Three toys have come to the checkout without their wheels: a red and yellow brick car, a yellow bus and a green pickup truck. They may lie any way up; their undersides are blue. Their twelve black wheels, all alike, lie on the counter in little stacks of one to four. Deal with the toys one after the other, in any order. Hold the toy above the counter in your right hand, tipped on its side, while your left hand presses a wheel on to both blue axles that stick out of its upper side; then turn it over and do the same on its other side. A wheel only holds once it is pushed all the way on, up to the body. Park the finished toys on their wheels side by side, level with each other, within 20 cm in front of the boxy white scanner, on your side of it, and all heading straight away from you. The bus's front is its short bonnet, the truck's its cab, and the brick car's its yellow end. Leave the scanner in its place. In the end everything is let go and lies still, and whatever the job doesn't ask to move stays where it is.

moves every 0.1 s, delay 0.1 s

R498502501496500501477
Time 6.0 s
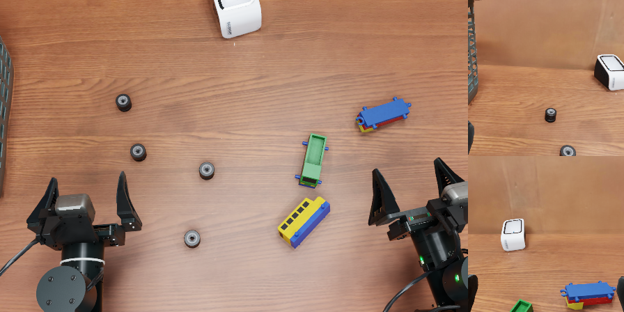C570 R567683313475504597596514524095 L449686309493508599600499508097

R496504503493499502477
R494506505489499503486
R494500506489500504500
R492497507486501506500
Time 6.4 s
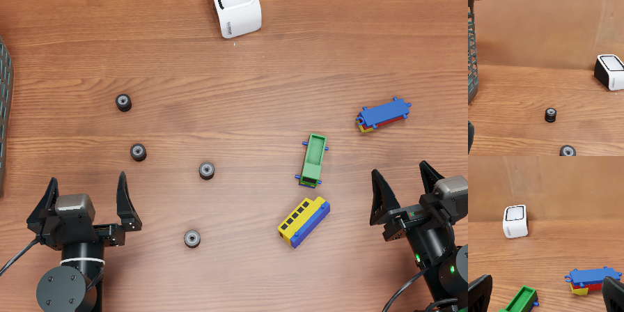C570 R565688314472516595595518525075 L449686309493508599600499508097

R491499509483501506500
R491501510481502506500
R491501511481503506500
R490500512481504506500
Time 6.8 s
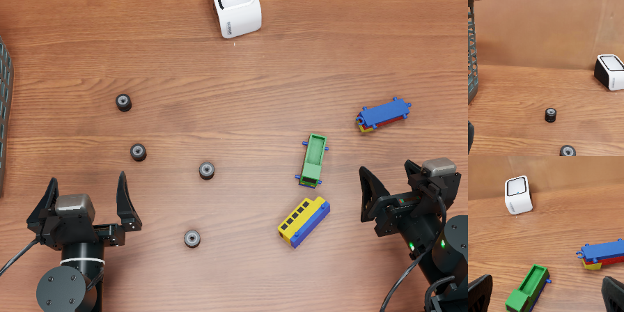C570 R560693315470538587594527521075 L449686309493508599600499508097

R490500513480504506500
R489500514480505505500
R488500514481505504500
R487500515481505503500
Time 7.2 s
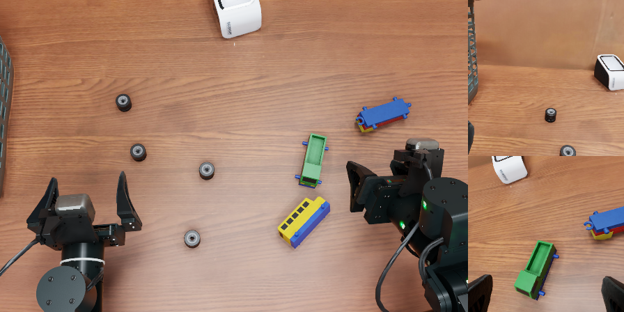C570 R557697316470558576594533512075 L449686309493508599600499508097

R488501515481505502500
R487501516481505501500
R486501516481505501500
R485501516481506499500
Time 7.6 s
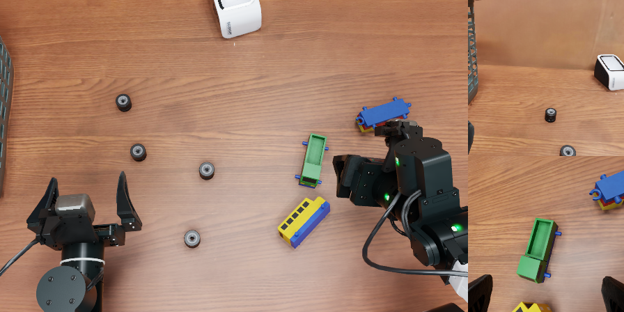C570 R553703318473578557594533499075 L449686309493508599600499508097

R484500517482506499500
R484502518483506497500
R485504518483506496500
R485506518483506494500
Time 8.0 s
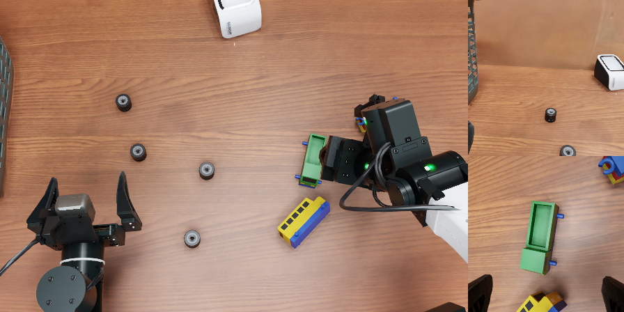C570 R548706320480592532596526486075 L449686309493508599600499508097

R485506518483506493500
R485509518483506492500
R486510518485506492500
R490507515491505494500
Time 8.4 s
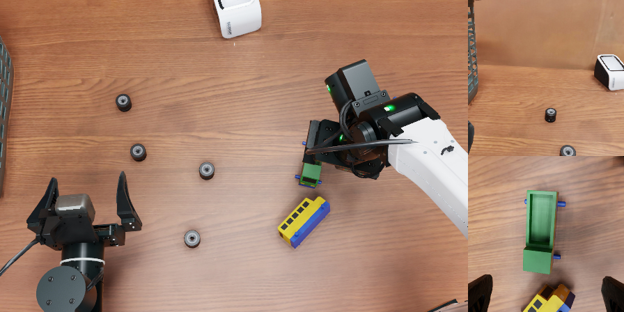C570 R544710322489599512597514478075 L449686309493508599600499508097

R492506512494504495500
R494505510495503495500
R494507510495502495500
R495507509495502495500
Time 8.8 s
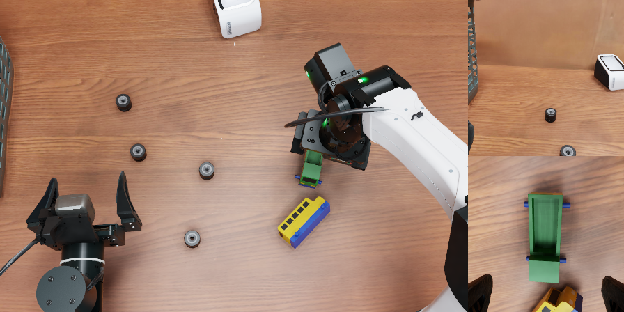C570 R542713325494600502596506474075 L449686309493508599600499508097

R497506508497502495500
R497506507498501496500
R498507506499501496500
R498507506499501497500
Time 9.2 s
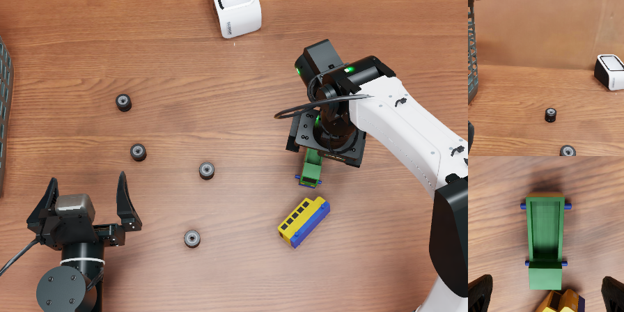C570 R541716325498600496596501473075 L449686309493508599600499508097

R498504505
R498501506
R498500506
R498500505
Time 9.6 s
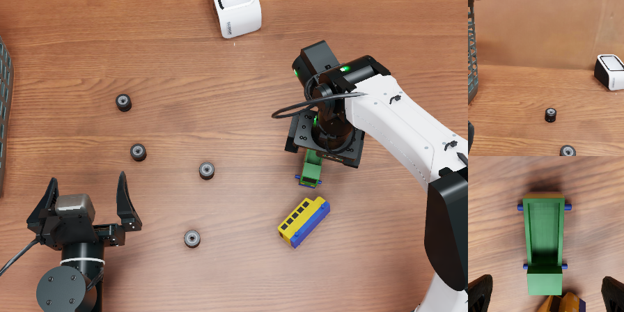C570 R541717325499600495596500472075 L449686309493508599600499508097

R498500505
R498500505
R499500504
R500500503
hold
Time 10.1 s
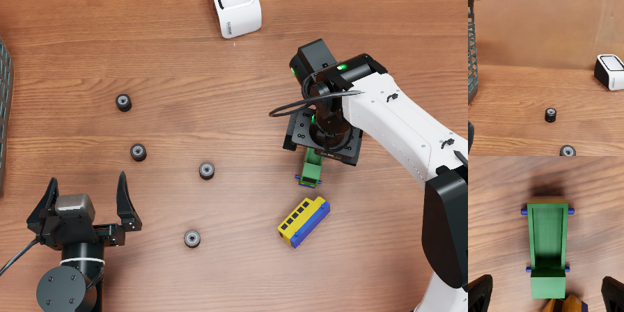C570 R541717326500600496596499472075 L449686309493508599600499508097

hold
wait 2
R501506499
R502513500
R503521498
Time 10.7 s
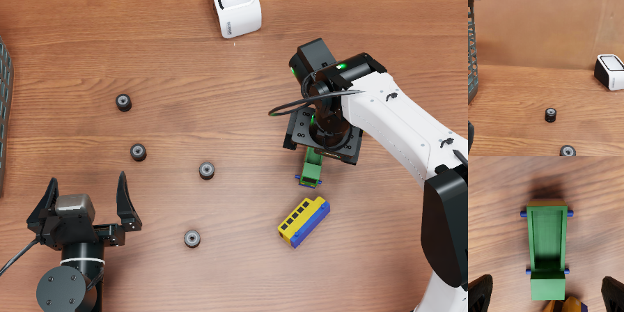C570 R541717327500600496596499472075 L449686309493508599600499508097

R504527495
R506527492497499498500
R506523492497499499500
R505519494
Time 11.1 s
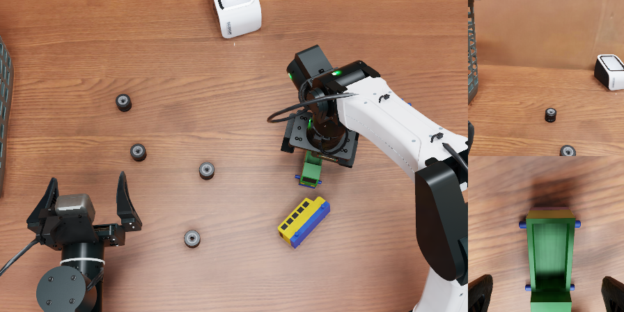C570 R540724327500600497596499472075 L449686309493508599600499508097

R505517493498499499484
R506516493498499499484
R506516493498499499491
R506516494
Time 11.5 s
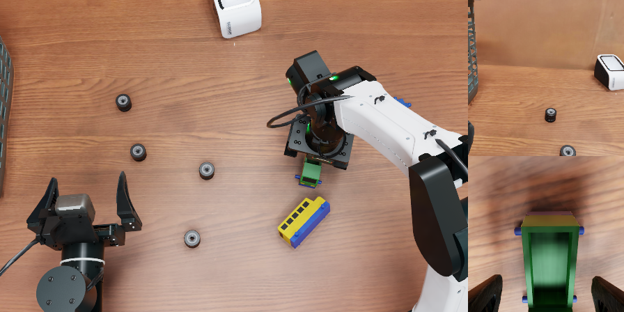C570 R541727327500600497596499472061 L449686309493508599600499508097

R506515494
R506512493
R506509494
R505507494
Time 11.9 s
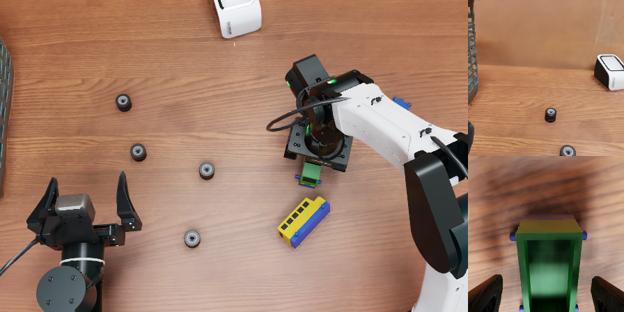C570 R541729327500600496596499472061 L449686309493508599600499508097

R505507495
R505507495
R505507495
R504506495
R503503497
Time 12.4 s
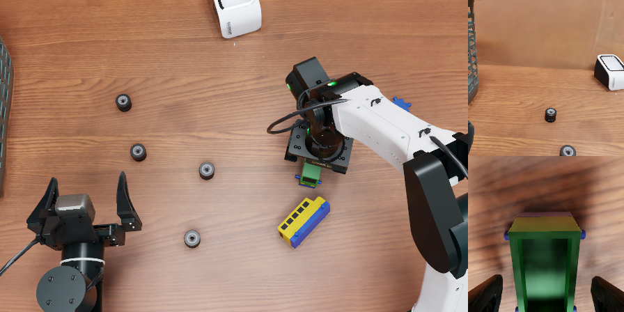C570 R541730326501600495596498473061 L449686309493508599600499508097

R502501499
hold
hold
R501500500500501500460
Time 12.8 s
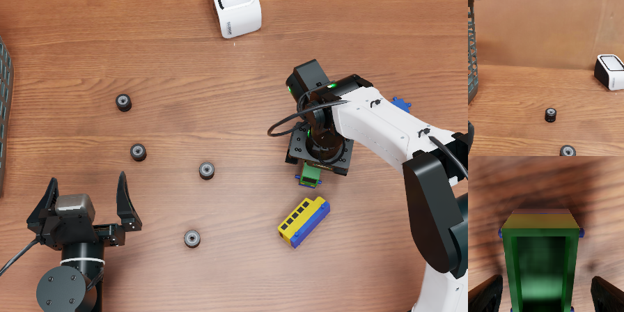C570 R542731325501600495596498474061 L449686309493508599600499508097

R500500500500501500460
R500500501500501500461
R500500500500501500470
R500500500500501500470
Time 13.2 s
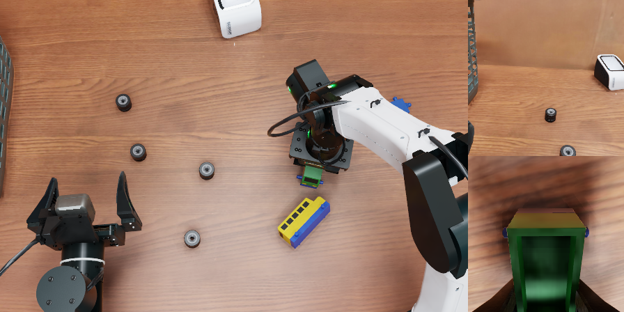C570 R542731325501600495597498474032 L449686309493508599600499508097

R500500500500501500470
R500499500500503501490
R500498500500505501490
R500497500500511500490
R500495500500516500490
R500493501500522501490
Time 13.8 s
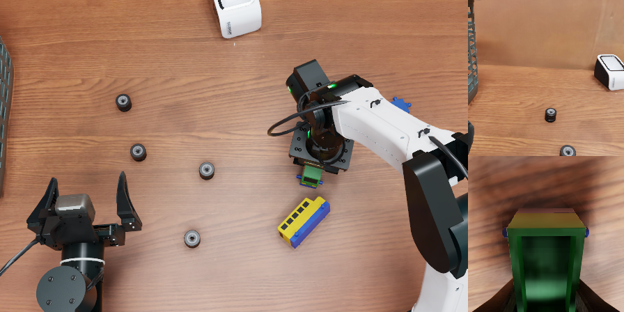C570 R542731325501600495595497470032 L449686309493508599600499508097

R500491501501525501490
R499490502501527501490
R498489503501528501490
R498489504502529501490
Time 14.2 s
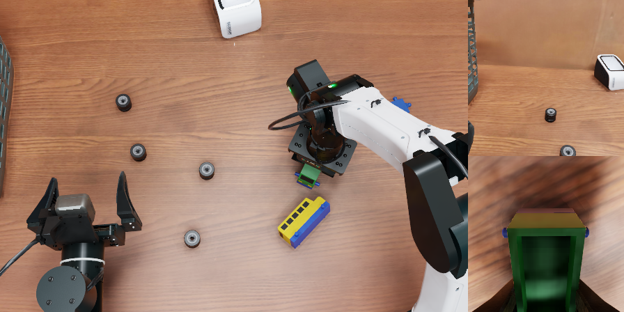C570 R541731325501600494585496447032 L449686309493508599600499508097

R497488504502529501490
R497488505503529501490
R496489507503529501490
R496490507504529502490
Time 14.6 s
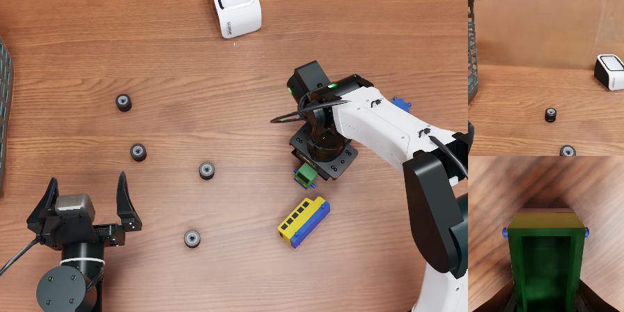C570 R541730324501600493567494426032 L449686309493508599600499508097

R496491507504530501490
R496493507503530501490
R497495507504529501490
R497497507504527501490
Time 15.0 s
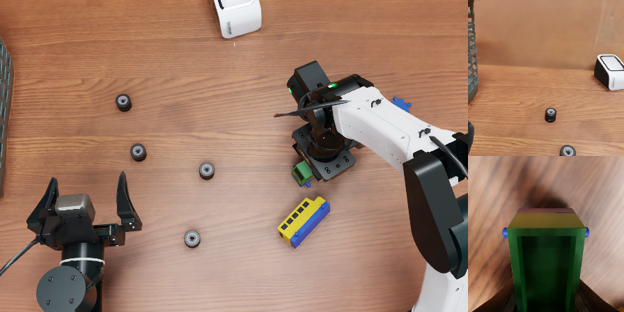C570 R541730325500600493548494412032 L449686309493508599600499508097

R497498506503525501490
R499499502501520500490
R500500502501516500490
R500500502501511500490
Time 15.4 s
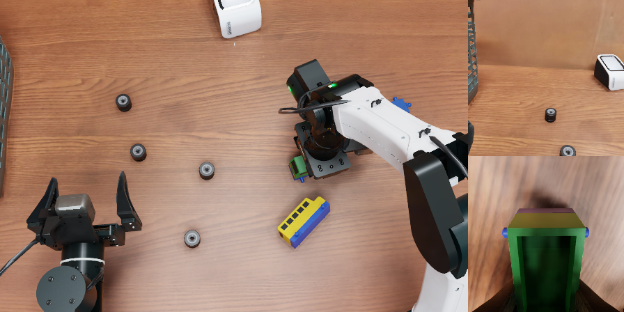C570 R540730326498600495527496404032 L449686309493508599600499508097

R500500502501507500490
R500500502501504500490
hold
hold
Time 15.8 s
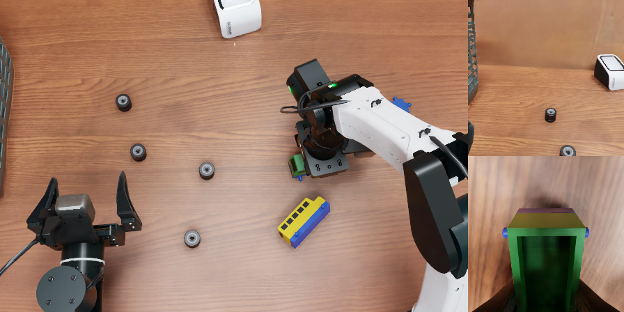C570 R540730327498600496521497402032 L449686309493508599600499508097

hold
hold
R501500500500500499526
R501500500500500499526
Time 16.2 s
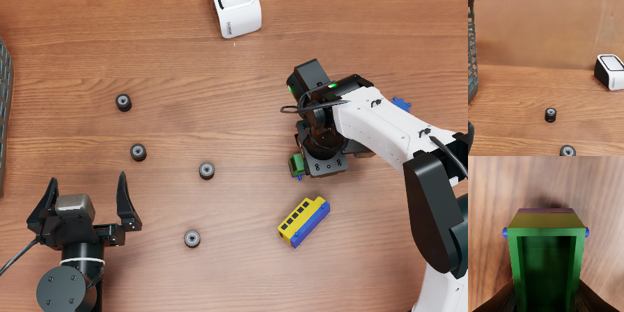C570 R540730327498600496520497402033 L449686309493508599600499508097

R501500500500500499521
hold
hold
hold
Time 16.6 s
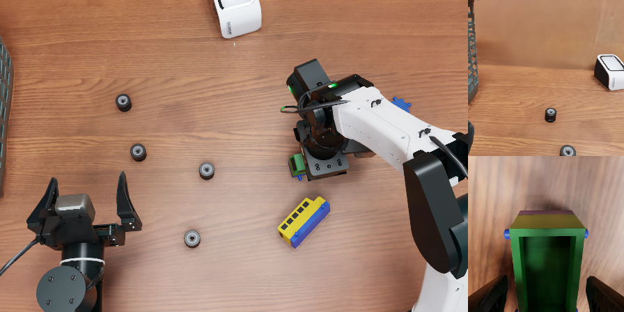C570 R540730327498600497519497402054 L449686309493508599600499508097

R500493500500499500518
R499486500500499500518
R499477502501496501510 L503500499497501500500
R497468505502492501500 L506500498495502500500
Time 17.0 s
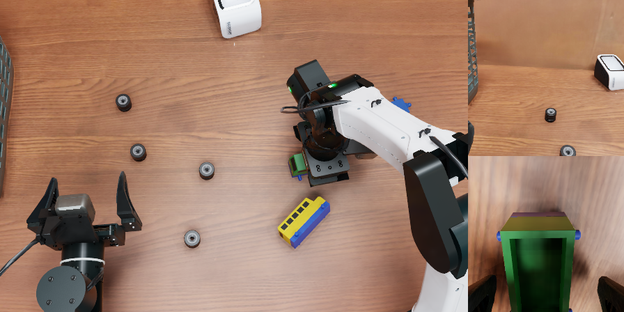C570 R541730325500600493519493402070 L449687309493510599600499508097

R495463510505485503500 L511498496490505501500
R494461512506479504500 L515491494488506501500
R494468511506465504500 L519489493485508502500
R495476510505454504500 L521491493483509502500
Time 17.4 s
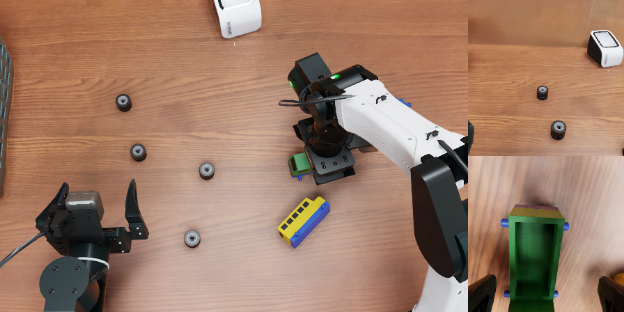C570 R541724325501600493535493407070 L454691306501528596600499500097

R496481508504438504500 L520494494482509503500
R496482508504427504500 L520496495482509503500
R496482508504420504500 L519499495482509504460
R496482508504417504500 L519501495482508504460
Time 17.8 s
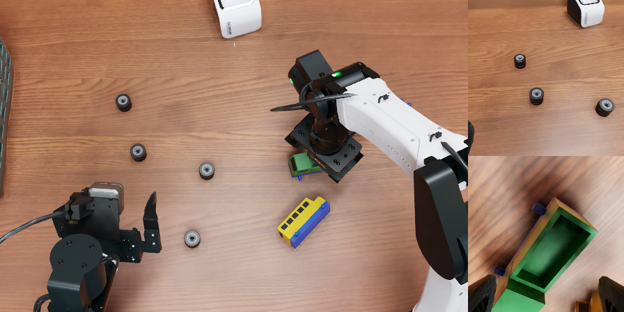C570 R542723324502600491583494444070 L462694303511552585599501487077

R496482508504415504500 L518502495482508505468
R495483508504414505500 L518503496482509505486
R495483508503413505500 L518505497482509505493
R496483508503413505500 L519506497482509505500
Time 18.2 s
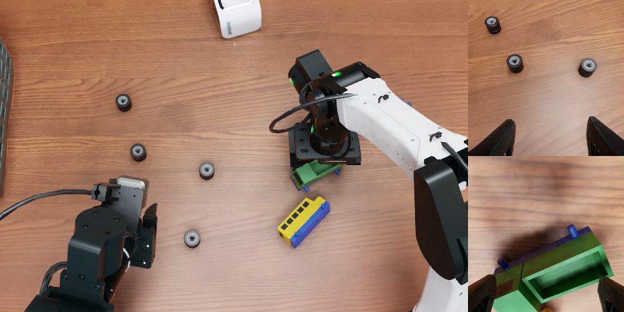C570 R544723324504600492598497521070 L467698299515572568597503476045

R496483508503413505500 L520508497482510506500
R496483507503413504500 L520508497482510506500
R496483507503418504500 L521509497482511507500
R496484507503423504500 L521509497482511507500
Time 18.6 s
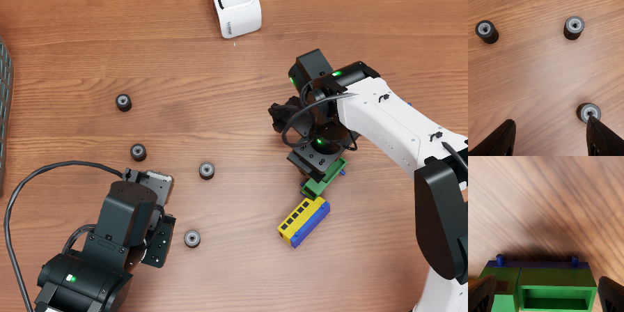C570 R545723325506600493561502580070 L472704296514586548594504466045

R496484507503444507500 L522509498482512507500
R497484507502463509500 L523509497482512507500
R499484507500476513500 L523511497483513507500
R498483507499482518500 L523512497483513507500
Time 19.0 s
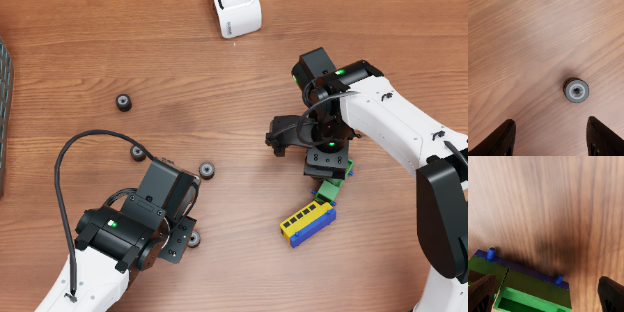C570 R547723327505600494511505599070 L478710293507598521588503453045

R496483506498484522500 L519514498485511507500
R493483506499485524500 L516513500488510505500
R490483505500486523500 L513511501491508504500
R489484504501487522500 L510509501493507502500
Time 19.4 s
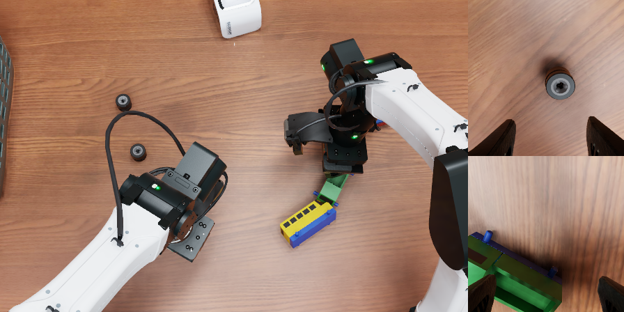C570 R550723328490599489500511599070 L481716291500600504583502445045

R489485504502488521500 L508507502495505501500
R490485504503489521500 L507506502496504501500
R491486503503490520500 L507505503497504500500
R492487502504490521500 L507502504498504500500
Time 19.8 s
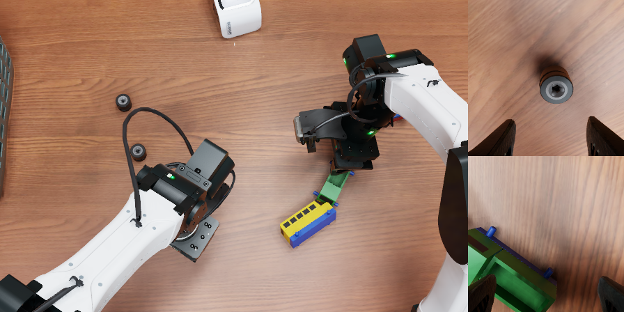C570 R551722329477596488491510599070 L481719291497600498582501442045

R493489501504490523500 L507499504500503499500
R493490499504491522500 L507498505501502498500
R491490499504492520500 L507497504
R489491500504493515500 L507497505
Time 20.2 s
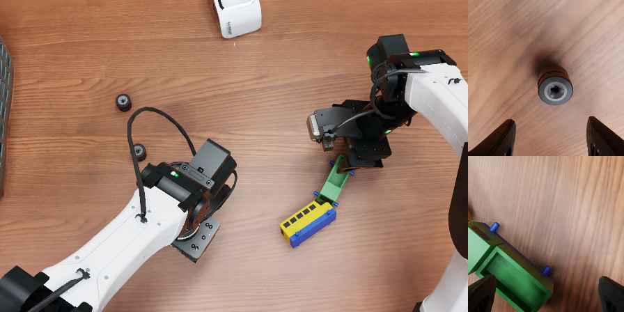C570 R552721330463592487484507598070 L482719290496600497581501442045

R488492500503495511500 L507497505
R489493500502496508500 L506498504
R491494500502498507500 L504499502
R492494500502498507500 L502500501
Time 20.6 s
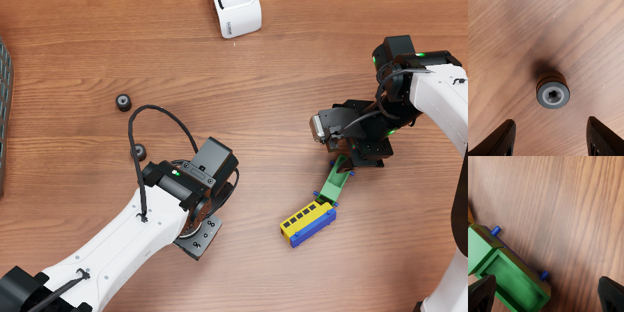C570 R551720330459590487481505598070 L483719291497600498581501441045

R493495499501499506500
R495495500501499504500
R498496500
R500497501
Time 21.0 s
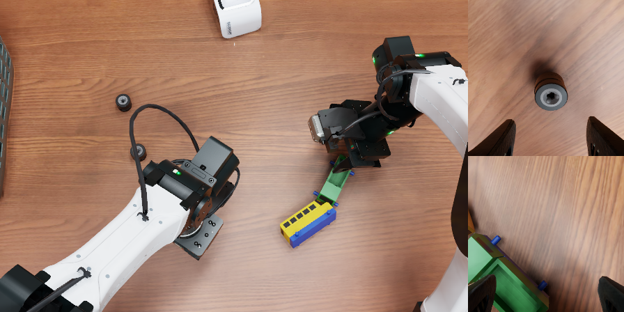C570 R549720330454588487479504598070 L483719292498600498580500441045

R501498501
R501498501
hold
hold
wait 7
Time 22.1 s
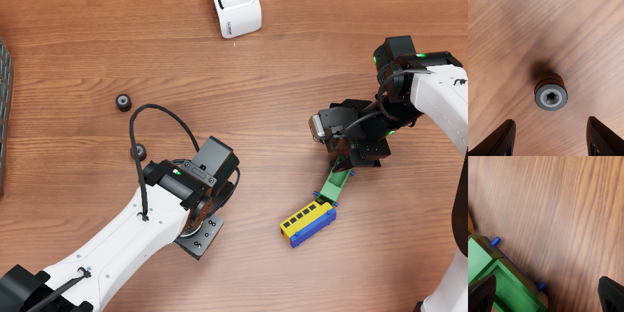C570 R549719330454588488479503598070 L483719292498600498580500441045

hold
hold
R501500497500498499522
R502500494500495499522
R505500488501489499511
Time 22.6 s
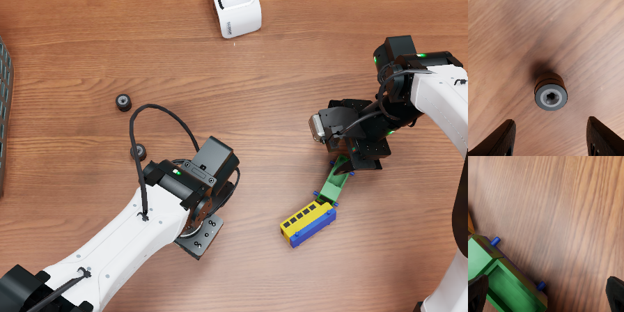C570 R549719330454588488479503598085 L483719292498600498580500441045

R507500482500484499500
R508500479501481499500
R509501479502479500500
R507507482502481500500
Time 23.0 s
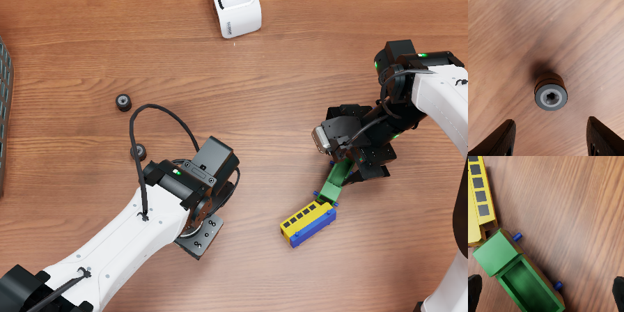C570 R550718325456588481466504594090 L483719292498600498580500441045

R505513485501484500500
R502520488500489500500
R500524491499492500500
R499521493498495499500
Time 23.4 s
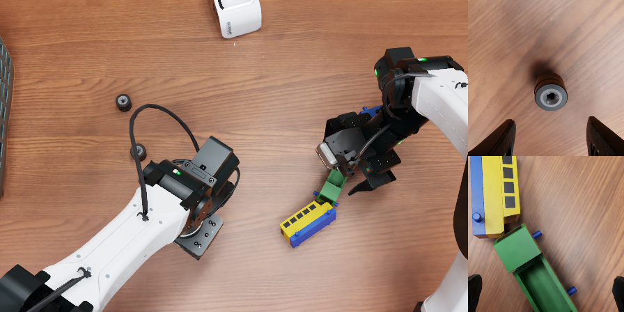C570 R551720322458588478454501589090 L483719292498600498580500441045

R499522492497495499500
R499524492496496499500
R499525491495496499500
R498522491495497499500
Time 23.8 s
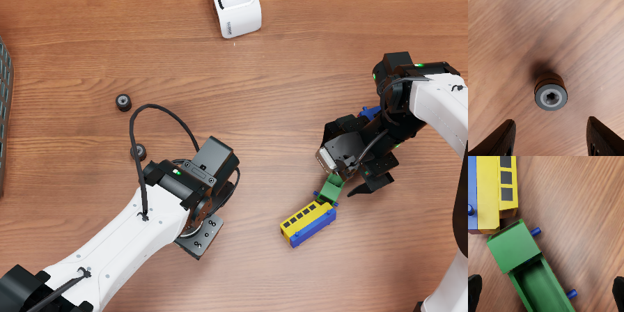C570 R551724322458588478452499587090 L483719292498600498580500441044

R498520492496497498500
R498520492496496498500
R497522491495496498500
R497523490495496499500
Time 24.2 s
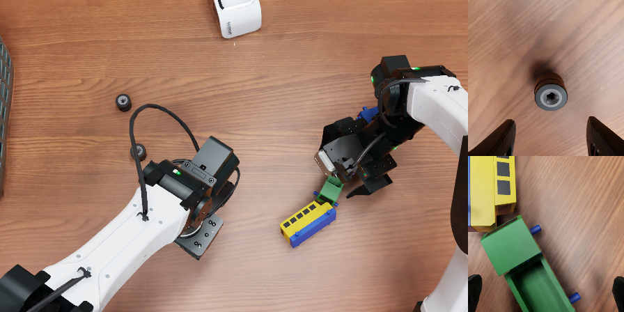C570 R551726322459588478451499587090 L483719292498600498580500441044

R497519490495496499500
R497515490495497499500
R497513492496497499500
R497513492496497499500
